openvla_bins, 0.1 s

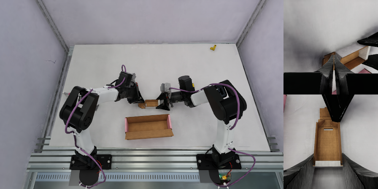R 87 50 1039, -94 17 30, 0 -87 50, 45. L 5 33 1053, 58 7 81, 79 -31 -54, 0. Camera 946, -4 -50 -87

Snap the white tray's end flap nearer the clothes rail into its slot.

128 128 128 128 128 128 114 129 129 128 128 128 128 0
